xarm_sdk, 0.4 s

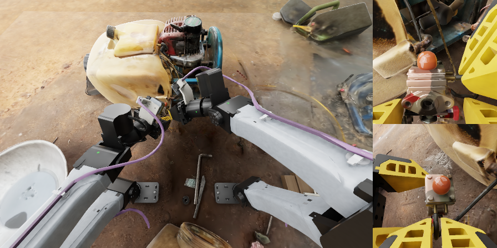R 277 57 159, 19 82 -54, 71 -49 -50, 4. L 275 99 140, 74 -46 -49, -55 -83 -5, 51. Camera 57 2 557, 39 0 -92, 1 -100 0
right.set_servo_cartesian([277.0, 56.6, 158.7, -137.3, -42.7, 23.4])
right.set_gripper_position(33)
left.set_servo_cartesian([275.2, 99.1, 139.9, -174.1, -60.4, -38.7])
left.set_gripper_position(468)

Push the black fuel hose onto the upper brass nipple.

right.set_servo_cartesian([278.3, 58.9, 161.8, -137.1, -43.2, 23.8])
right.set_gripper_position(0)
left.set_servo_cartesian([272.2, 95.8, 139.1, -174.5, -60.6, -39.2])
left.set_gripper_position(370)
